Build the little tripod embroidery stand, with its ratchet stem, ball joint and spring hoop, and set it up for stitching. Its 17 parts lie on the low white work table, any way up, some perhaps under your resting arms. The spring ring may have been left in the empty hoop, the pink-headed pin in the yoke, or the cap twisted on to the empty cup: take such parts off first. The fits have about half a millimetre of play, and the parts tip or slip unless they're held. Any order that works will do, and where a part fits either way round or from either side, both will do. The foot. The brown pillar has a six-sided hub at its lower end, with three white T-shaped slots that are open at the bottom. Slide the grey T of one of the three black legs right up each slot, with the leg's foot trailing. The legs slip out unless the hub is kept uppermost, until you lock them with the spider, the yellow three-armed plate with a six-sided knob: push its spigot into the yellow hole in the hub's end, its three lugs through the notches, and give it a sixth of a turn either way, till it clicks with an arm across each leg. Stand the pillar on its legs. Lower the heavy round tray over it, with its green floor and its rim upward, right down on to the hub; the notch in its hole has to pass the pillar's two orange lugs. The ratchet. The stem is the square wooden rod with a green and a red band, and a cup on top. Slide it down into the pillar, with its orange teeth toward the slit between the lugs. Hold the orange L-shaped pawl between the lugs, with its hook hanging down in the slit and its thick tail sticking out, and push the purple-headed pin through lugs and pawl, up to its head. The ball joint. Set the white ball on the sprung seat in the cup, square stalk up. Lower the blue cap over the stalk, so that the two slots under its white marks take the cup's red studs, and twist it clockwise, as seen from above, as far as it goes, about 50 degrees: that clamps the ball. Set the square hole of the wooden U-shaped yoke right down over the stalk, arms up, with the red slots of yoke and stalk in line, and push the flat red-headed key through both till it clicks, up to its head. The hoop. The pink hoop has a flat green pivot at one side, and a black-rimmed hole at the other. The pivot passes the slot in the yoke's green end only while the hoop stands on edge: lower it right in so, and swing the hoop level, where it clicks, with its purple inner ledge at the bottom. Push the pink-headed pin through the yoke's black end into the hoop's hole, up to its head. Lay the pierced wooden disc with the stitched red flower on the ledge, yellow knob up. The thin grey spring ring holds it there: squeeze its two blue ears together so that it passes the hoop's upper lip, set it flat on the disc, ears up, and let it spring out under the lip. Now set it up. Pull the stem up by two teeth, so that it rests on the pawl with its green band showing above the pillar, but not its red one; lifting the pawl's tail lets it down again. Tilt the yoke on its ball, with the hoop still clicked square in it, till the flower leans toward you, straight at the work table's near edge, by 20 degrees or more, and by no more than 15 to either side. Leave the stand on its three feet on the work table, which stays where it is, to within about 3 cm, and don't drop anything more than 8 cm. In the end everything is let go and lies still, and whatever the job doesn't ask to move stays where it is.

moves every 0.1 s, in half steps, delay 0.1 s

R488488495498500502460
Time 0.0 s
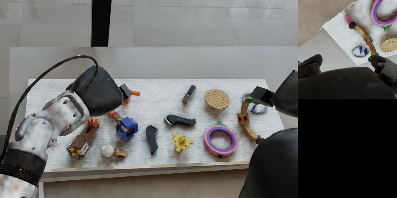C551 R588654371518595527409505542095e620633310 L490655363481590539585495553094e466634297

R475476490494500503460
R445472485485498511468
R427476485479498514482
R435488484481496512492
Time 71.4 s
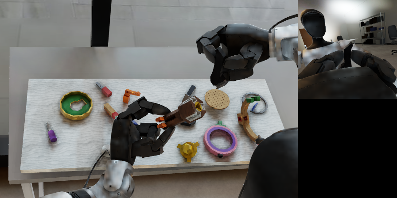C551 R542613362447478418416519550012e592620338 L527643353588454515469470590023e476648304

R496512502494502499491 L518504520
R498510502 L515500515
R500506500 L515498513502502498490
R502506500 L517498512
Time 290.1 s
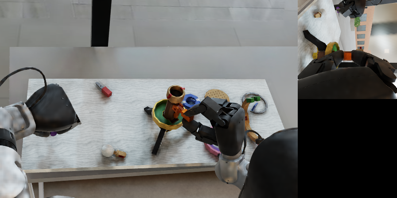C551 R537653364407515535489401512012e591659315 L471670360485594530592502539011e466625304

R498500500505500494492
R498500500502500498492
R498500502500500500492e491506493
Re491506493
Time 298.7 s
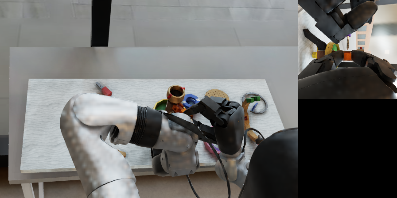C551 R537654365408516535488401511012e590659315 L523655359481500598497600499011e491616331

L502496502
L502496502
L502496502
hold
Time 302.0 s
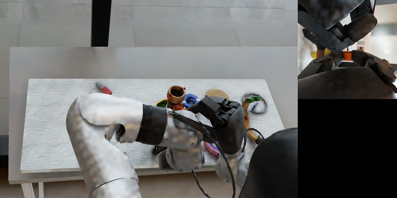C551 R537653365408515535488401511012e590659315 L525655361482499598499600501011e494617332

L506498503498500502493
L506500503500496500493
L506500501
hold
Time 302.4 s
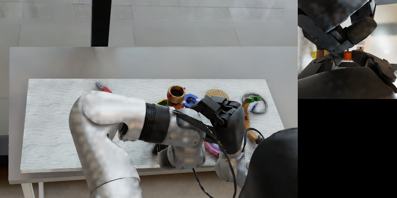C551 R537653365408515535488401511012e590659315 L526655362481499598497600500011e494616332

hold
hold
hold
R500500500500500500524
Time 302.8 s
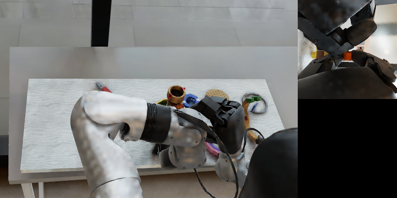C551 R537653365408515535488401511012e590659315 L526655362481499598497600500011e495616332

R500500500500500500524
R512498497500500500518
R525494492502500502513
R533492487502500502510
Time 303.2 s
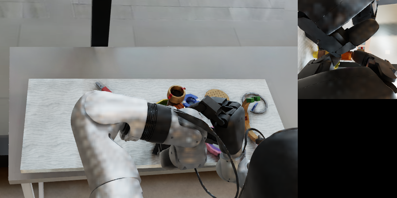C551 R539654364408517535486402511024e591659314 L526655362481499598497600500011e495616332

R534488485502500502508
R529488489500500504506
R517488493502500504506 L502500502500498498493
R508490499502500504505 L504502502502496496493
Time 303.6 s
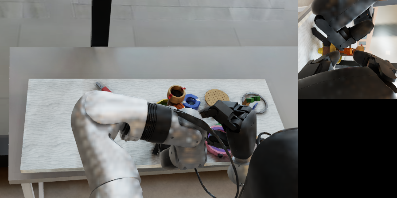C551 R543653362408517534486402511026e595659312 L526655362481499598498600500011e495616332

R504494500502502504505 L506500505502500496493
R504494502500502504505 L503500506502504498493
R504494502500502504505 L503500506498506502493
R504496502500502502505 L503498508496504504493
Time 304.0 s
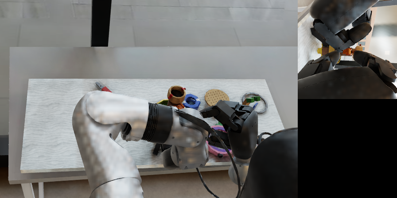C551 R543653362408516534487401511026e595659312 L527655362481499598499600501011e496616333

R504498502500502502505 L503498506495500506493
R502498500500500500505 L505498507497496506493
R502500500500500500505 L504500504500492502493
R500500500500500500505e494506495 L502500504502492498493
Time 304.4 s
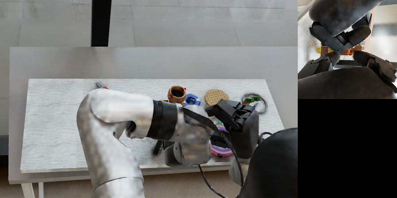C551 R544652362408516535487401511026e595659311 L529655363481501598496600499011e497616333

R500500500500500500505e492506495 L502502504504496496493
R500502500500500498505 L501502506505498494493
R498502500500498498505 L501502506504504496493
R498502500500500500505 L501500508502506498493
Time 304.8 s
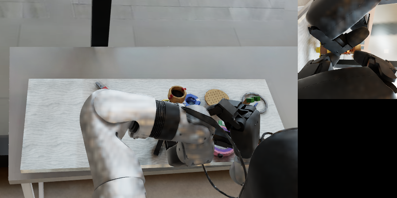C551 R544652362408515535488401511026e595660311 L529655364480500598499600500011e498616333

R498500500500500500505 L501500508
R498498498502500500505 L501500506498498504493
R500498500502500500505 L499498506
R500500498500500500505
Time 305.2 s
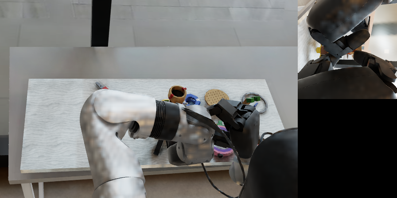C551 R544652362408516536488401511027e595660311 L530655365481500598498600500011e498616333

R500500498500498502505
R500498498500498502505
hold
hold
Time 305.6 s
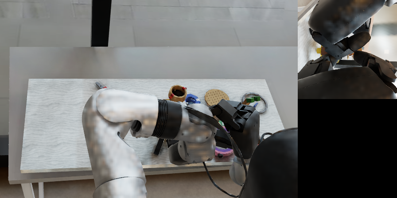C551 R544653362408515535488401511027e595660311 L530655365481500598498600499011e499616334

hold
L500500500
L502500498
L502500500500500500518
L502500500500500500518
L502500500500502500514
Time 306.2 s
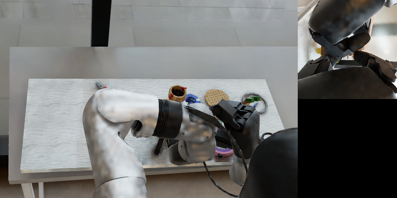C551 R544653362408515535488401511028e595660311 L530655365480500598498600499014e499616334

L502500498500502500509
L502500498500502498508
L500500498500502498507
L500500500500500500506
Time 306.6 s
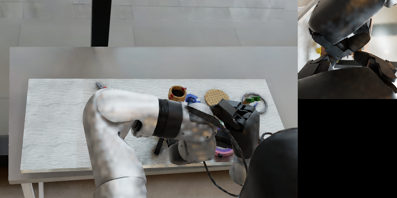C551 R544652362407515535488401511028e595660311 L530655365480500598498600499018e499616334

L500500500500500500505
L495500489500500500505
L490500477500500500505
L483502462498500500505
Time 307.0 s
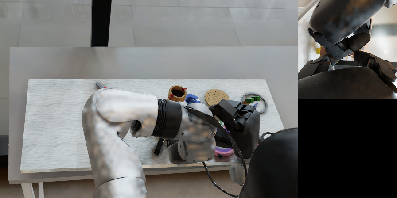C551 R544652362407515534488401510028e595660311 L529654364481499598498600501019e498616333

L478506456496500500505
L482508456491494491527
L488508461486490481527
L489508469480486472521
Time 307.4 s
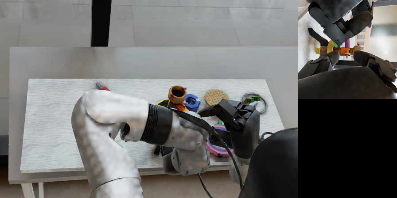C551 R544652362407515535488401510028e595660311 L526655357478503598502600498031e494616332

L490506477479484466514
L490506481477482466510
L492504483477482464508
L489504485477482464507
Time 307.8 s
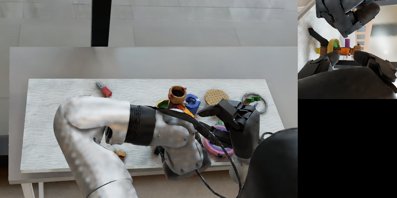C551 R544652362407515535488401511028e595660311 L524655354469519593523597488039e487617329

L489504487477482464506
L491504489477480464505
L491502491477480464505
L491504491477480466505
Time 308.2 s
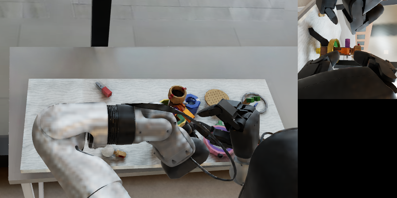C551 R544652362407515535488401511028e595660311 L521656353464537585544588481040e481617325

L489502493477478466505
L489502493477478466505
L488502495479476464505
L490504495479476464505
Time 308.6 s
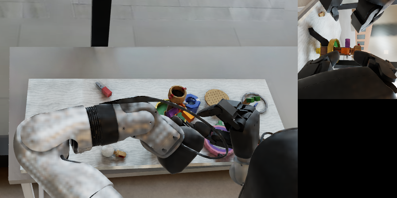C551 R544652362407515535488401511028e595660311 L518656352461554575563575478041e476618320

L490502495479476464505
L488500497479476466505
L488500497479474466505
L488502497479474466505
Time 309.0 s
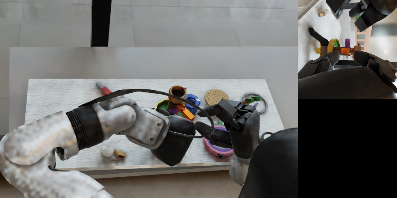C551 R544652362407515535488401511028e595660311 L515657352463569562579559481041e472618315

L488502497479472466505
L488502499479472466505
L488500499479472466500
L488500499481472466500
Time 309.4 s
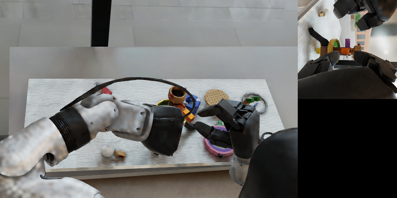C551 R544652362407515535488401511028e595660311 L512658351468582547590542489041e469619311

L488500499481470466500
L488500499481470466500
L488498501481470468500
L488498501481468468500
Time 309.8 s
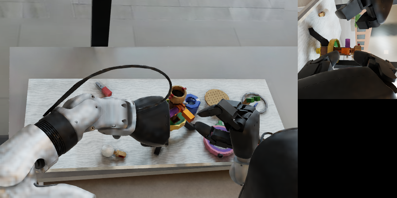C551 R544652362407515535488401511028e595660311 L510659351476592532597525502041e467619308

L488498501483468468500
L488500501483466468500
L488498503483466468500
L488498503483466468500
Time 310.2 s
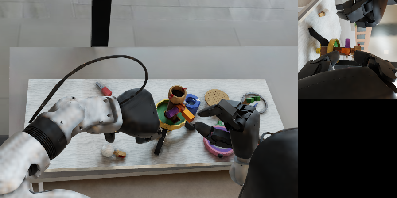C551 R544652362407515535488401511028e595660311 L507660351486597518598510520041e466619305

L488498503483466468500
L488498503483466470500
L488498505483464470500
L486500505484464472500
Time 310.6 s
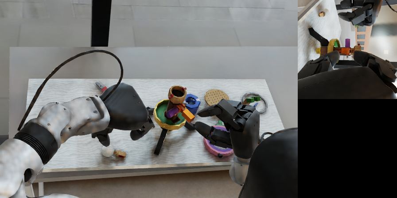C551 R544652362407515535488401511028e595660311 L505660352499600507592498538041e465620302

L486500503484464472500
L484500503484464472500
L486500505482462472500
L486502505482462474500
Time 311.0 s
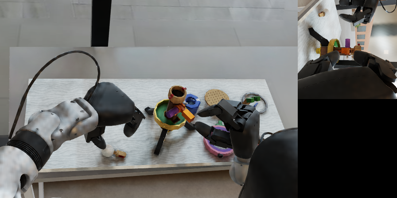C551 R544652362407515535488401511028e595660311 L502661352513599498582490557041e464620300

L484502505484460474500
L484504503484460476500
L484504503484460476500
L488506503484462476500
